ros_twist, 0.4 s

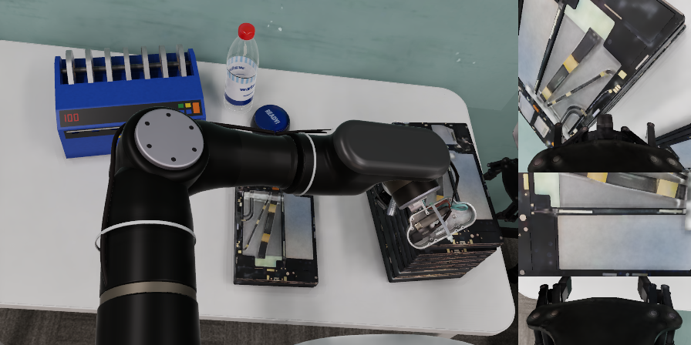R 416 -350 176, 6 18 -98, 100 2 6, 70. L 434 -177 172, 38 -39 -84, -50 68 -53, 0. Camera -4 206 932, 52 -15 -84, -7 -99 13

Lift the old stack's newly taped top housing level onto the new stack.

right_twist: {linear: {x: 0.002, y: -0.010, z: -0.040}, angular: {x: 0.00, y: -0.01, z: 0.04}}
right_gripper: {position: 0.070}
left_twist: {linear: {x: -0.003, y: -0.003, z: -0.042}, angular: {x: -0.01, y: -0.01, z: 0.04}}
left_gripper: {position: 0.000}
